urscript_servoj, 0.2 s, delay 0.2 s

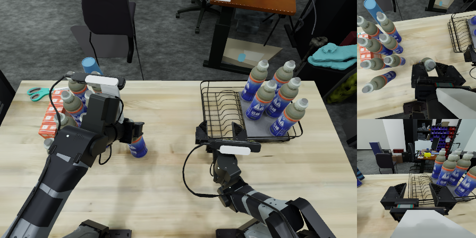R joints 27 78 15 59 32 1, 370 -169 177, 99 -8 -6, -8 -100 3, 91. L joints -19 73 76 -55 -3 -7, 330 145 247, 60 -15 -78, -20 -98 4, 38. Camera -2 -5 848, 50 -2 -86, -1 -100 1
servoj([0.4709, 1.3653, 0.2702, 1.0211, 0.5524, 0.0134]) # right
rq_move(5) # right
servoj([-0.3251, 1.2666, 1.3231, -0.9568, -0.0470, -0.1167]) # left
rq_move(151) # left

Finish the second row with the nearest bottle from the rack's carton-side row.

servoj([0.3766, 1.5288, 0.3705, 1.1087, 0.7676, 0.0283]) # right
rq_move(4) # right
servoj([-0.1272, 1.0720, 1.2158, -0.9829, -0.0825, -0.1138]) # left
rq_move(255) # left
